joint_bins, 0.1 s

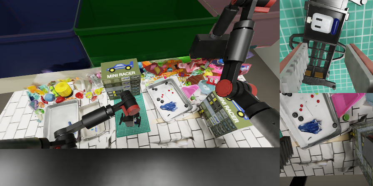R joints 166 -98 -74 -58 -24 131 -13, 549 -302 349, 0 0 -100, 0 -100 0, 70. L joints -107 -109 151 -71 -7 95 23, 379 51 47, -1 -2 -100, -100 -5 1, 34. Torso joints 650. Base. Head 0 58. Camera 109 -1 792, 53 -1 -85, -1 -100 0

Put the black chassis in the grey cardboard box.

128 128 128 128 128 128 128 255 124 125 131 137 125 123 140 122 128 128 128 128 128 128
